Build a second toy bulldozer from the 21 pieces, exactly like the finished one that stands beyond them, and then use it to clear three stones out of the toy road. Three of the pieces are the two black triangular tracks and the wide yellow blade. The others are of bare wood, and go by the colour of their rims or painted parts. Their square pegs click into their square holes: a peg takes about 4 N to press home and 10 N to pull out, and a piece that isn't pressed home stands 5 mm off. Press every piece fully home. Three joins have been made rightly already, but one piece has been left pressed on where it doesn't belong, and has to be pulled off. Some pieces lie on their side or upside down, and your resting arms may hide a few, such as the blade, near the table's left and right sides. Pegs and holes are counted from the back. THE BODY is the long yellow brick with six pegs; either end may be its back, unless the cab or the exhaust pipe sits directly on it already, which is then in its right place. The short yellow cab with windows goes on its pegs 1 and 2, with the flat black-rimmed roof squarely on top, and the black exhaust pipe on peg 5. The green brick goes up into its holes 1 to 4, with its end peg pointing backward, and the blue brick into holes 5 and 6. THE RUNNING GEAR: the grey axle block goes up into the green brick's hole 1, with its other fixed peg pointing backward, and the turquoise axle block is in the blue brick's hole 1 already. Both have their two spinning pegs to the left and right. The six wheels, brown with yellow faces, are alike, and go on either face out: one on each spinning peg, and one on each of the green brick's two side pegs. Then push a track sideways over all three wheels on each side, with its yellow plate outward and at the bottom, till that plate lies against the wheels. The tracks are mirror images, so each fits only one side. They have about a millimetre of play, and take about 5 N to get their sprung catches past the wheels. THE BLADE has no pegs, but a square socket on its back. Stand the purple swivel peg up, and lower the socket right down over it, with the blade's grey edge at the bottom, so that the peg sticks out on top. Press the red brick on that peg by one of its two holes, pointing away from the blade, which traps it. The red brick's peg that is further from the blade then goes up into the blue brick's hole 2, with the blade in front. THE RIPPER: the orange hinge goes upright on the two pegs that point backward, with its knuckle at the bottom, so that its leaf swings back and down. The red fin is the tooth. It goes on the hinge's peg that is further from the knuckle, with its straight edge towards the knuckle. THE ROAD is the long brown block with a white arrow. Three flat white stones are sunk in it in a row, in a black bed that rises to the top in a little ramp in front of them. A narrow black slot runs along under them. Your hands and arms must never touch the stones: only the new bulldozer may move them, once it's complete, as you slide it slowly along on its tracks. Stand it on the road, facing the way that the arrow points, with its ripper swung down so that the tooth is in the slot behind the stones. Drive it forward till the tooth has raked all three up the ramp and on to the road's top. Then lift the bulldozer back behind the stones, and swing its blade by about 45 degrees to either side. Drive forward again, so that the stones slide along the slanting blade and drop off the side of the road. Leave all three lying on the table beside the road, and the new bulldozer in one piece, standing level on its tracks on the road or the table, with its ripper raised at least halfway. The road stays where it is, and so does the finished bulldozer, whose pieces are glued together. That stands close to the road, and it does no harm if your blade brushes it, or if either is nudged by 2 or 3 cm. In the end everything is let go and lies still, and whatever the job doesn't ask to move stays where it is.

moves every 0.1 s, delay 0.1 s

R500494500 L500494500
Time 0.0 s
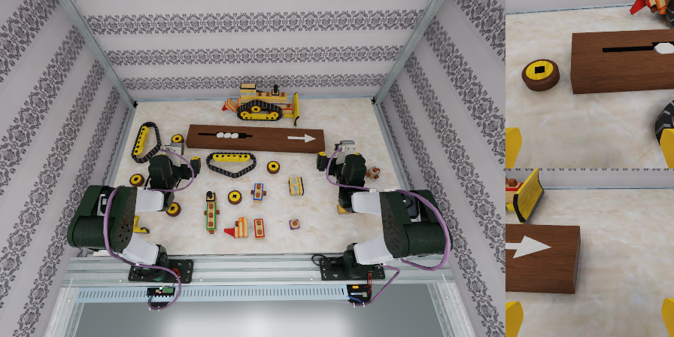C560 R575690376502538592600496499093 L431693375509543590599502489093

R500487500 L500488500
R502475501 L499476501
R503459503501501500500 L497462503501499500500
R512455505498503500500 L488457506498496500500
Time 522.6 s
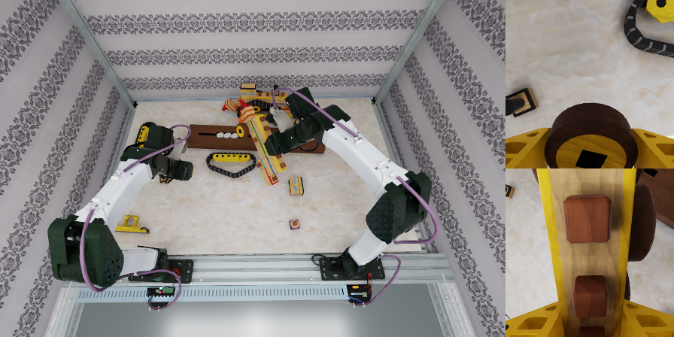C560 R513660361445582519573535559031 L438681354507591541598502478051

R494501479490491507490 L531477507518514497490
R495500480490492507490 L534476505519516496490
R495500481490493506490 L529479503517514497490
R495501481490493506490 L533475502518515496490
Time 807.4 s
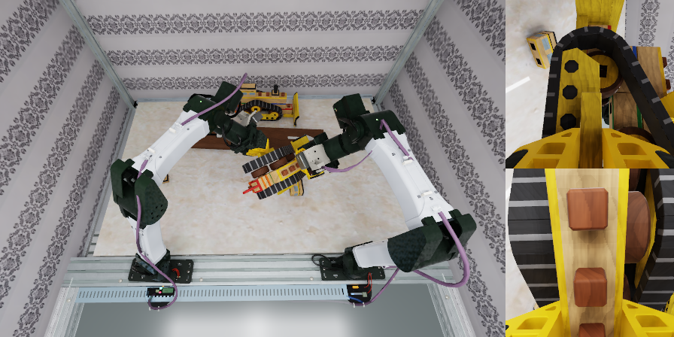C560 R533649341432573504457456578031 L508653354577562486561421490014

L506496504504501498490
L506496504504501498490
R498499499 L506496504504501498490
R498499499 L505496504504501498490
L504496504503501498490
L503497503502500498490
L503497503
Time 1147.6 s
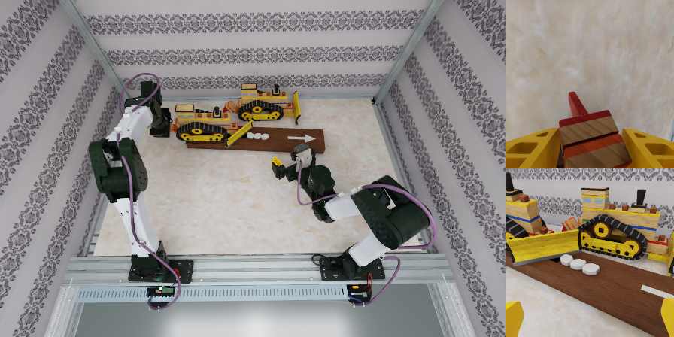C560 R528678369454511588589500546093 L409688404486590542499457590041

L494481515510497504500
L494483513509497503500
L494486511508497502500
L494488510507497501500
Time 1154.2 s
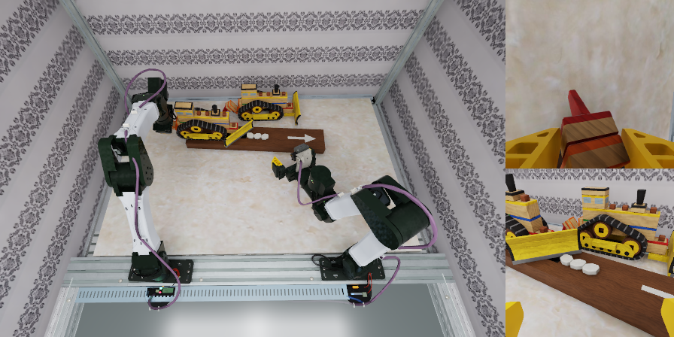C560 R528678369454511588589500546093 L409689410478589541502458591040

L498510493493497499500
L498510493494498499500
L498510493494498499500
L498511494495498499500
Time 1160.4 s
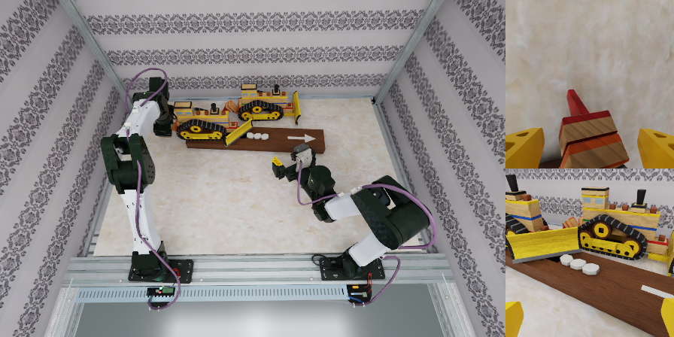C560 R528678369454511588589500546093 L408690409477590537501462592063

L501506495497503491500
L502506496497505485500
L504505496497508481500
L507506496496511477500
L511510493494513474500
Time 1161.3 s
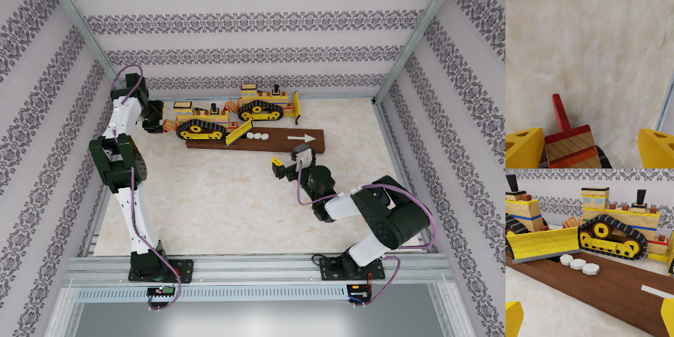C560 R528678369454511588589500546093 L404689412511591540497460591063

L519510488494513476500
L519509488495512478500
L519508488495510483500
L518508488495508486500
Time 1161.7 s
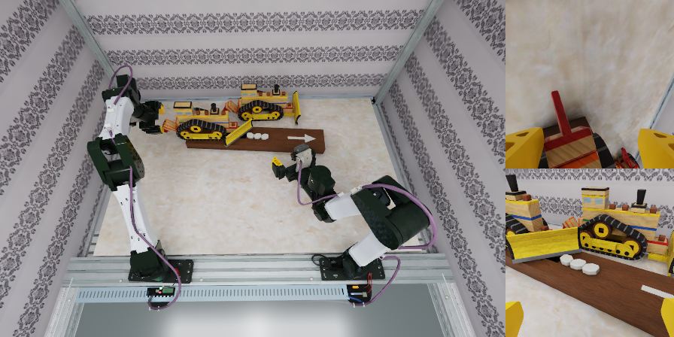C560 R528678369454511588589500546093 L405689412526588539498460592063

L516508488495506489500
L514508489495505490500
L513508490495504491500
L512509490495504492500
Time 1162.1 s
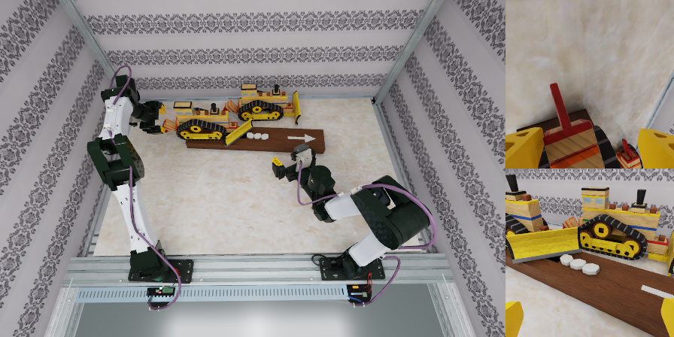C560 R528678369454511588589500546093 L406689412529587539499460592063

L511509490495504492500
L511509490495504492500
L511509490495504492500
L511509490495504492500
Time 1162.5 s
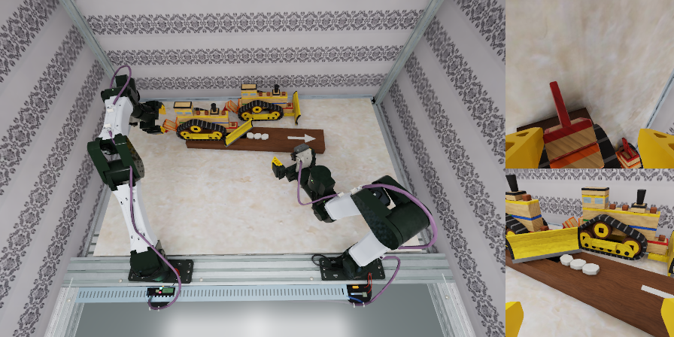C560 R528678369454511588589500546093 L406689412530587539499460592063

L511509490495504492500
L511510490495504493500
L511510490495504493500
L511510490495504493500
L511510490495504493500
L511510490495503493500
L511510490495503493500
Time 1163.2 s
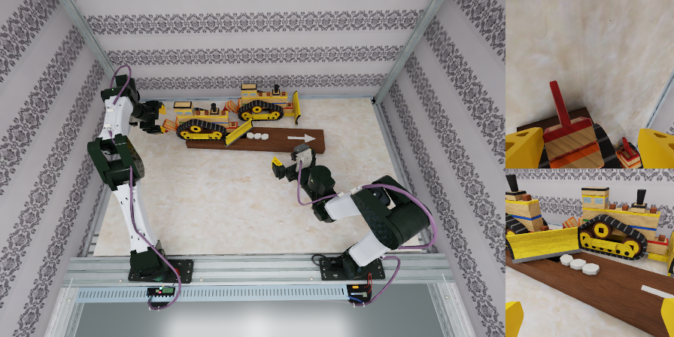C560 R528678369454511588589500546093 L406689412530587538499460592063

L509509491496503493500
L509509491496503493500
L509509491496503494500
L508510491496503494500
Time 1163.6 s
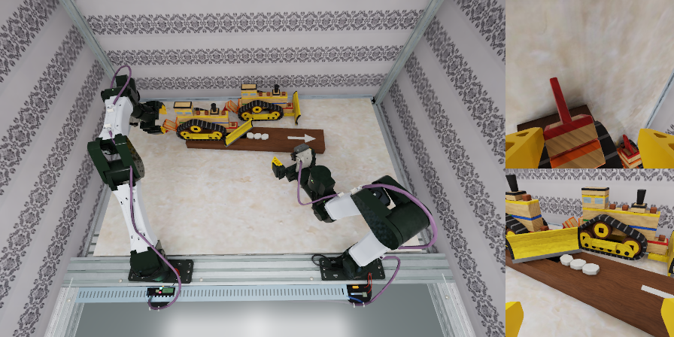C560 R528678369454511588589500546093 L407689412532587538500460592063

L507510491495502494500
L507510491495502494500
L507510491495502494500
L507509492496502495500
L507507492496502495500
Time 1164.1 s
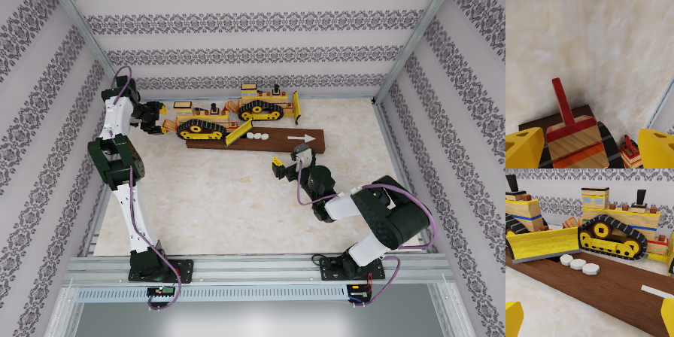C560 R528678369454511588589500546093 L407690411532587537500461592063

L507507493497502495500
L507507492497502495500
L508507492496502495500
L509509491496502495500
L510509491496503495500
L510509492496503495500
L510509492496503495500
L510509492496503495500
L510509492496503495500
L510509492496502495500
L510509492496502495500
L509509492496502495500
L509509492496502495500
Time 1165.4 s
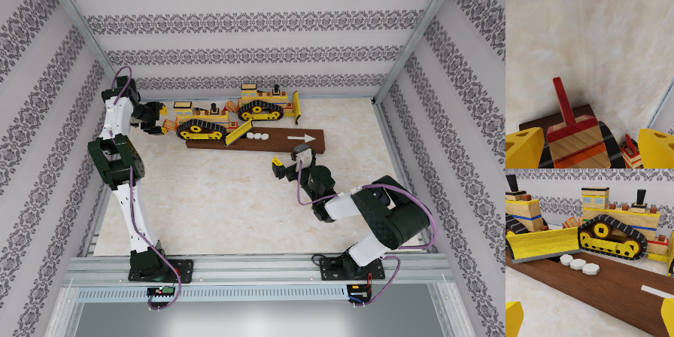C560 R528678369454511588589500546093 L407690411533587537500461592063

L508509492496502495500
L508509493496502496500
L508509493496502496500
L507508493497502496500
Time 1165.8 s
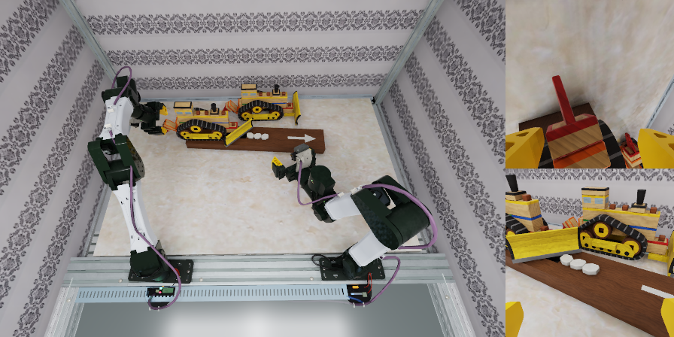C560 R528678369454511588589500546093 L408690411533587537500461592063

L507509493496502496500
L507509493496502496500
L507508493496502496500
L507508494497502496500
L507507494497502496500
L507507494497501496500
L507507494497501496500
L507507494497501497500
L507507493497501496500
L507507493496501496500
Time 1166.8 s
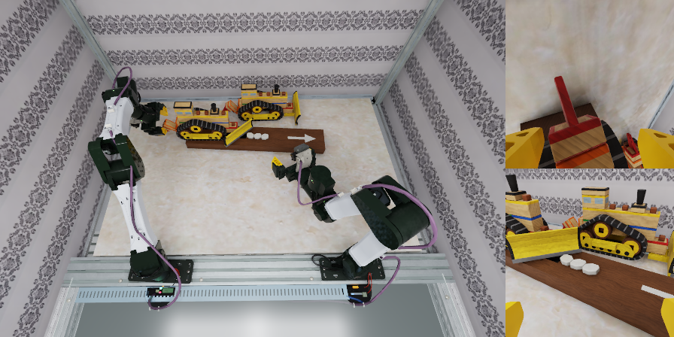C560 R528678369454511588589500546093 L408690411534587536500462592063

L507506494497501496500
L507504495497501497500
L506504495498501497500
L506504495498501497500
L506504495498501497500
L507505494497501496500
L508506493497502496500
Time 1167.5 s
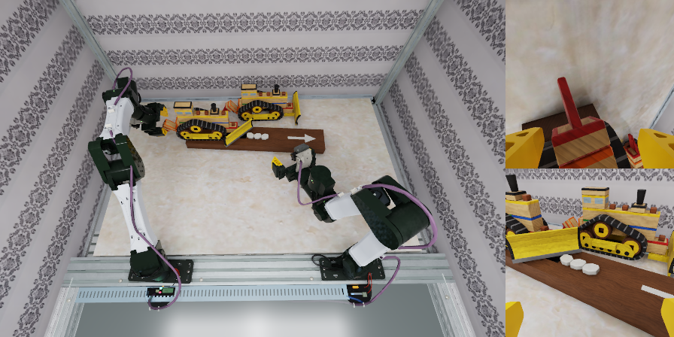C560 R528678369454511588589500546093 L408691410534587536500462593063

L509506493496502495500
L510507493496502495500
L510507493496503496500
L509507494497503496500
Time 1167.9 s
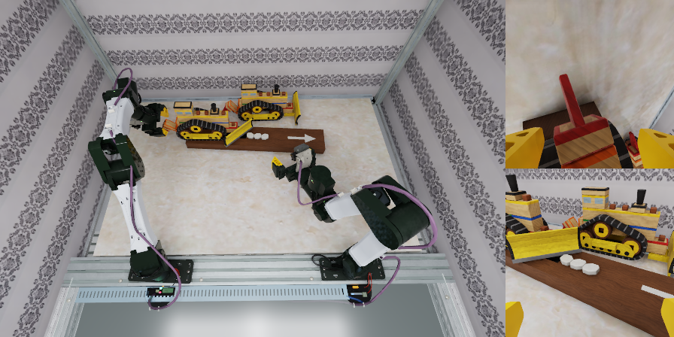C560 R528678369454511588589500546093 L409691410536587535500463593063

L508507494497502497500
L508506495497502497500
L507506495497502497500
L507506495497502497500
L507506495497502497500
L507506496497502497500
L507506496497501497500
L507506496497501497500
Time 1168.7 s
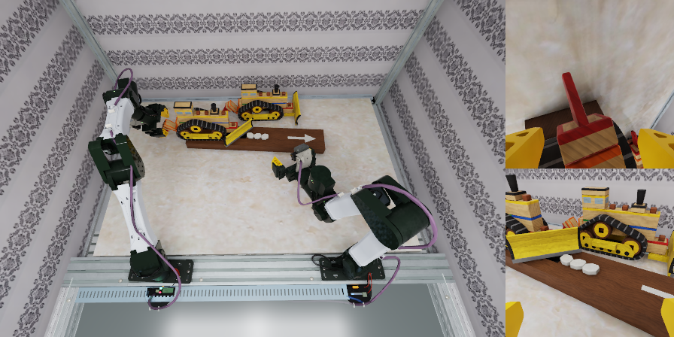C560 R528678369454511588589500546093 L409692409536587534500463593063

L507504496498501497500
L507504496498501497500
L507504496498501497500
L507504496498501497500
L506504496498501497500
L505503497498501498500
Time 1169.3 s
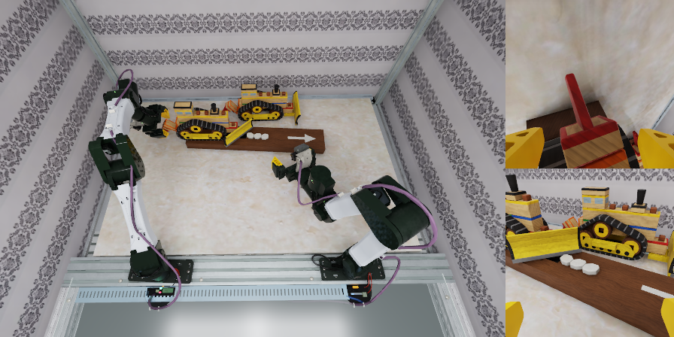C560 R528678369454511588589500546093 L410692409538587533500464593063

L504501498
L503501498
L502501498
L502501498
L502501498
L502501498
L502501498
L503501498
L503501498
L502501498
L502501498
L502501498
L503501498499501499495
L502501498499501499495
L502501499499501499495
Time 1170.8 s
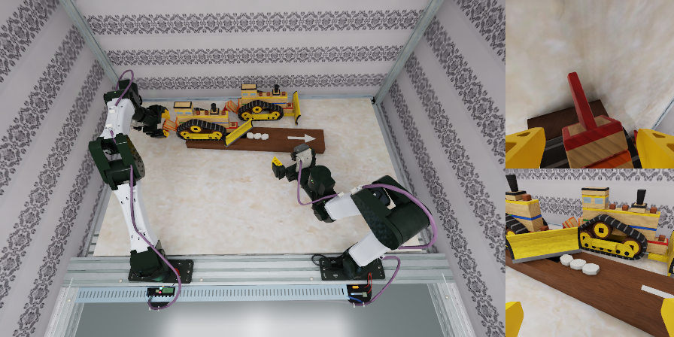C560 R528678369454511588589500546093 L410692409538586533500464593059

L502501499499500499495
L502501499499501499495
L501501499499500500495
L501501500500500500495
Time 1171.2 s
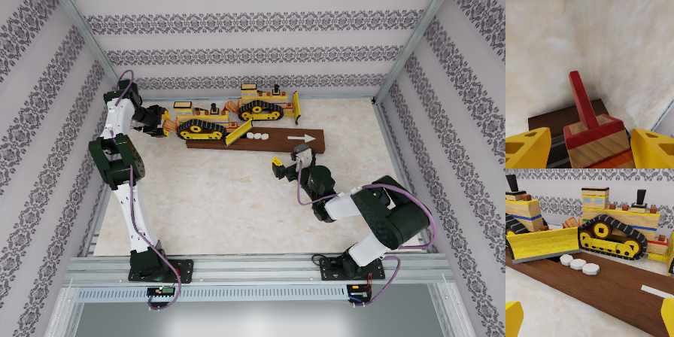C560 R528678369454511588589500546093 L410692409538586532500465594053

L501501500500500500495
L500501500500500500495
L501501500500500500495
L500501499499500500495
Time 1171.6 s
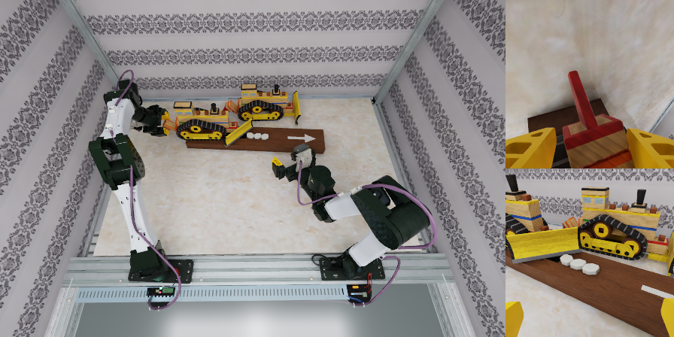C560 R528678369454511588589500546093 L410692409538586533500464593045

L501502499499500500495
L500502498499500500495
L501502498498500500495
L501502497498500500495
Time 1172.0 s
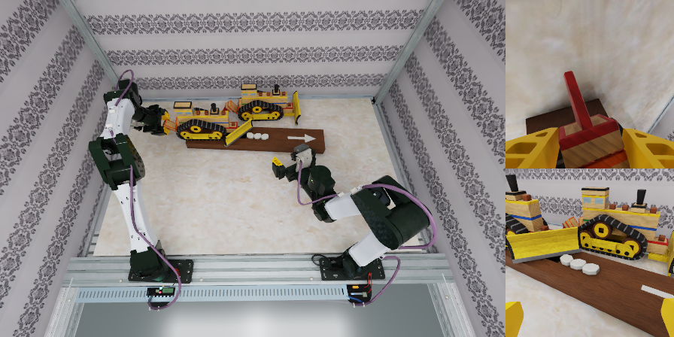C560 R528678369454511588589500546093 L410692409538586533500464593041

L501502497498500500495
L501502497498500500508
L501502498
L500502498
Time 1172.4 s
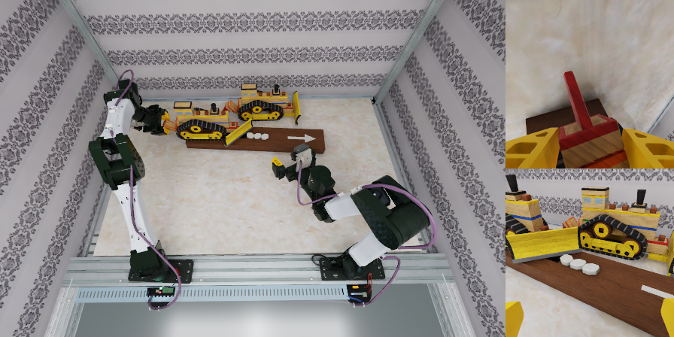C560 R528678369454511588589500546093 L410692409538586533500464593041

L500502498
L500502498
L500502498
L501502498
L500502498
L500502498
L500502498
L501502498
L500502498
L501502498
L500502498
L500502498
L500502498
L501502498
L500502498
L500502498
L500501498
L501502498
L500501498
L500501498
L500502498
L500502498
L502499498499501504500
L503497498499501507500
L503496498499501512500
L504494498499501516500
L504493498499501520500
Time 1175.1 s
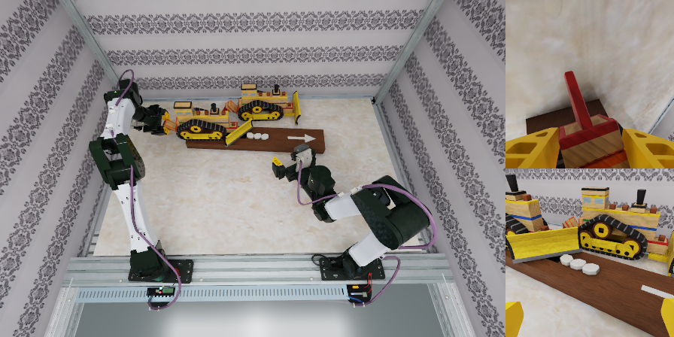C560 R528678369454511588589500546093 L410692409537587533501464593041

L505493498500501522500
L504493498500500522500
L504493498500500522500
L504494498500500521500
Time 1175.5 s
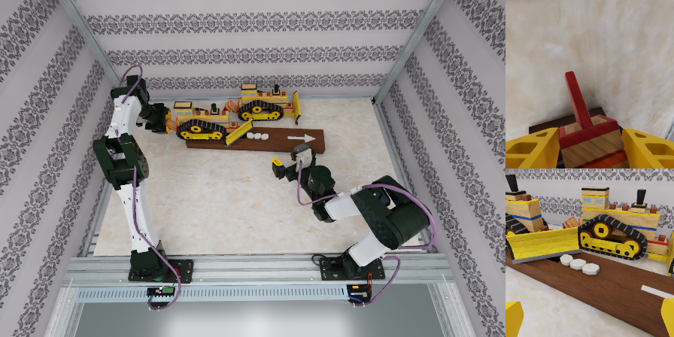C560 R528678369454511588589500546093 L411691409519593532508466594041

L504494498500500521500
L504495498500500516500
L504496498500500510500
L503497498501500506500
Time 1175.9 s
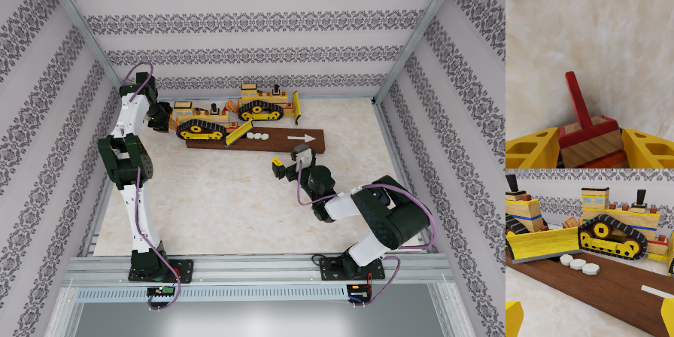C560 R528678369454511588589500546093 L411690409506595531512468594041

L503497498501500504500
L503497498501500504500
L503497498500500504500
L503497498500500504500
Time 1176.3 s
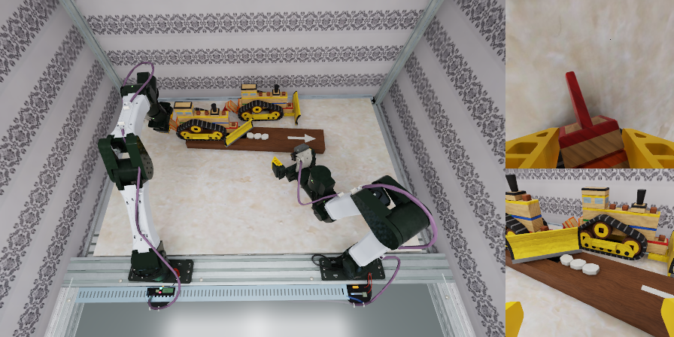C560 R528678369454511588589500546093 L411690409505595532512468594041

L503497498500500504500
L503497498500500504500
L503497498500500503500
L503498498
L503497498
L503497498
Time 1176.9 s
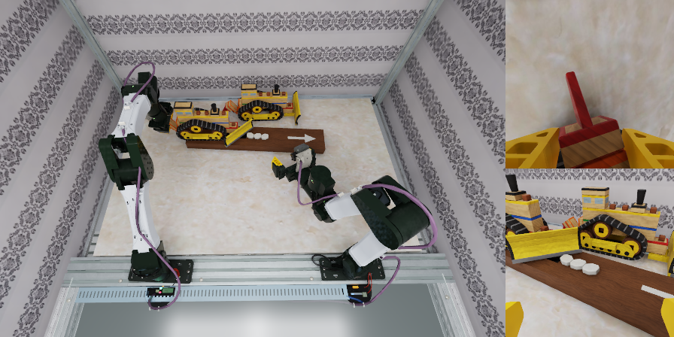C560 R528678369454511588589500546093 L411690409504595532512468594041

L504500497499501500490
L506503496498500498490
L506503496
L505503496498500498524
L505503496498500499524
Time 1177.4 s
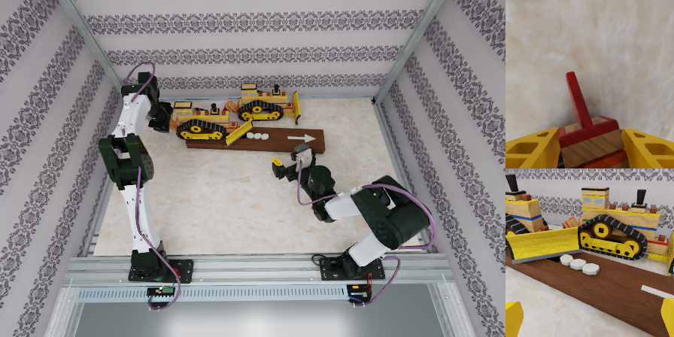C560 R528678369454511588589500546093 L412690409504595531512469594047

L505502496498500499516
L502502498
hold
hold
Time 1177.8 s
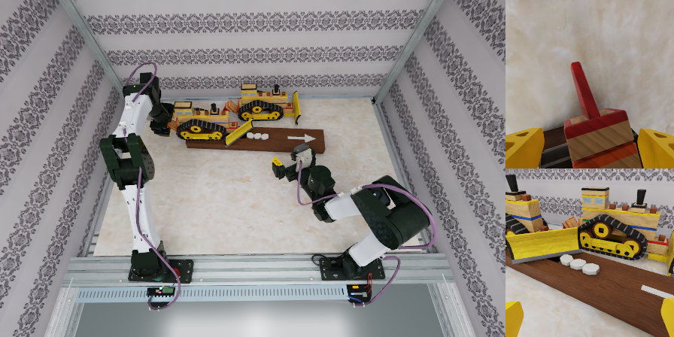C560 R528678369454511588589500546093 L413690408504595529513470595063

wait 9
L496493499
L492487498
L485474499502501500500
L479460500504502501500
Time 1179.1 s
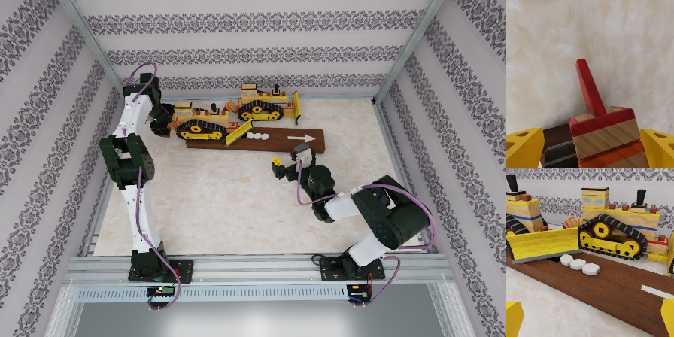C560 R528678369454511588589500546093 L413689407505596528512471595063

L481453504509507504500
L487452505512511507500
L499455505513515509500
L505444508518516511500
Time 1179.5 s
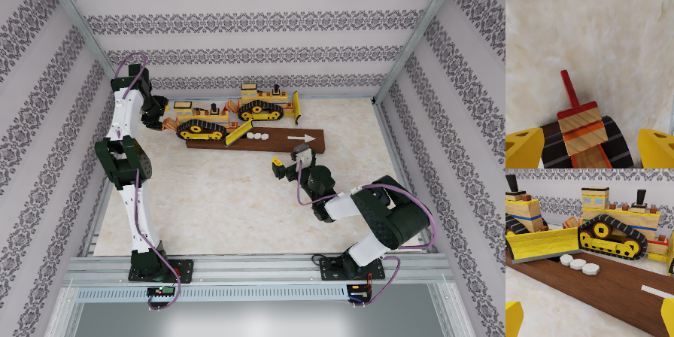C560 R528678369454511588589500546093 L409681409504594534519466592063

L507432508522517512500
L508423511526517514500
L511425514528519515500
L512433513526520516500
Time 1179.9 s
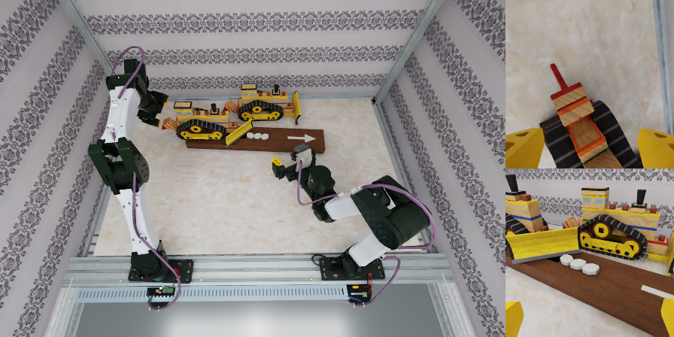C560 R528678369454511588589500546093 L411669409503589545534457583063

L512444511524520518529
L511450510522520519529
L511453507522520520515
L510450506523520521500
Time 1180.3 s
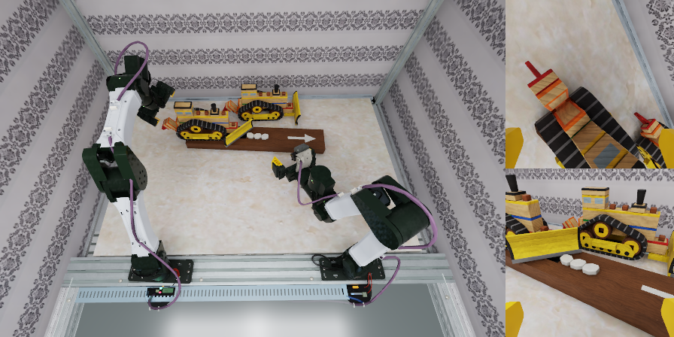C560 R528678369454511588589500546093 L416664408504585553554454570092

L510448504524519522500
L510446505524519522500
L510446504525518522500
L510448503525518522500
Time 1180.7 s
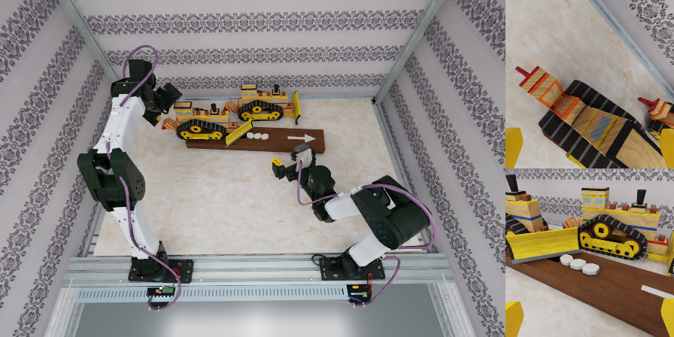C560 R528678369454511588589500546093 L420661406503581559571457556092

L509450500524518522500
L509449500525517523500
L509449499525517523500
L509450498526516523500
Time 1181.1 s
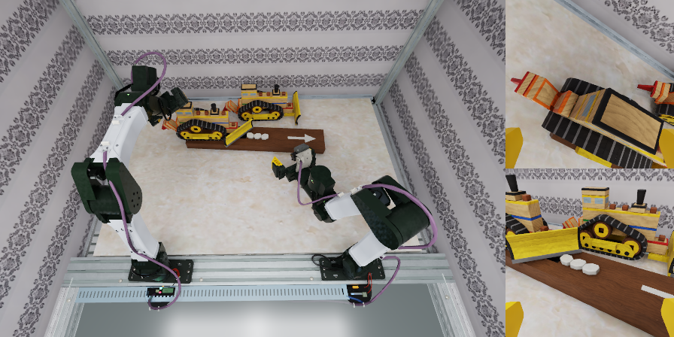C560 R528678369454511588589500546093 L425658402502574567587466535092

L509456498526516522500
L509462498527515522500
L508472496528514522500
L508477496530513522500
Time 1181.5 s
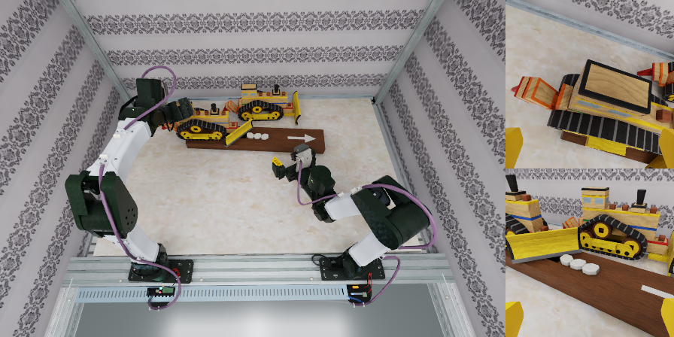C560 R528678369454511588589500546093 L429659398502569573596477519092

L507478498530512520500
L505472503531510518500
L504465508530508515500
L502458517527504511500
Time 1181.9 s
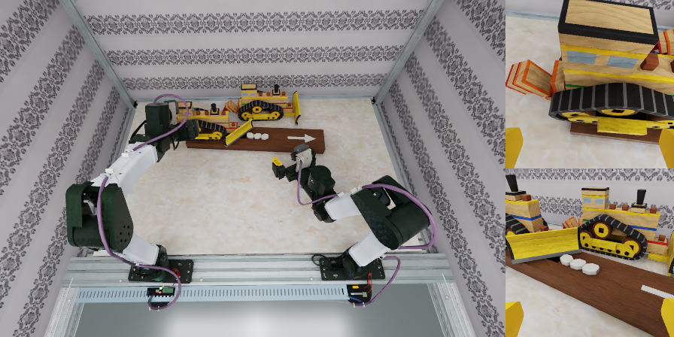C560 R528678369454511588589500546093 L432671391503561579600493502092

L501453523524502507500
L499453525522501505500
L499461523518500504500
L498467523516499503500
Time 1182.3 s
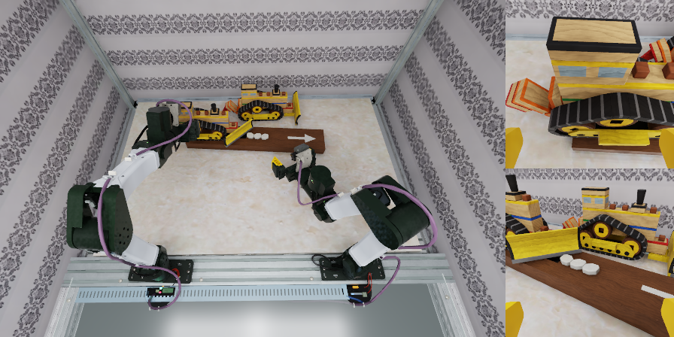C560 R528678369454511588589500546093 L432667394503553584600497499092

L498471523514499503500
L498470523513499503500
L498467523514499503500
L498463521515499502500
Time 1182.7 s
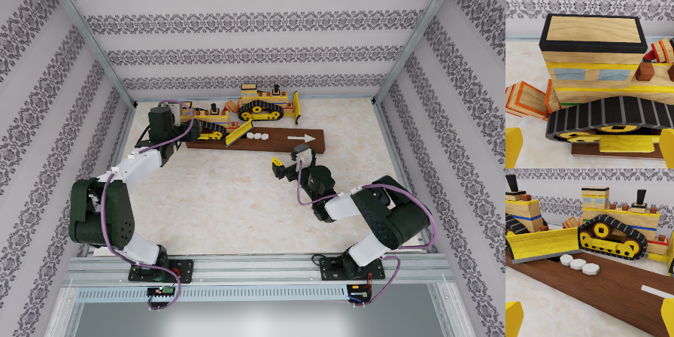C560 R528678369454511588589500546093 L432670396503554584600497499092

L498462519515499502500
L498462517514499502500
L497463517514499502500
L497463516514499502500
